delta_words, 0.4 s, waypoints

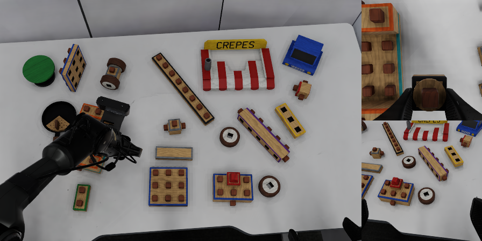R 251 703 92, -22 51 83, 97 9 21, 99. L -152 853 307, 6 97 23, 96 1 -29, 30. Camera 940, 0 92 40, 100 0 0

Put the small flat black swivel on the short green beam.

R right 0 L left 68 up 11 near 72 tipaway 5 ccw 9 tipright 2 close 30
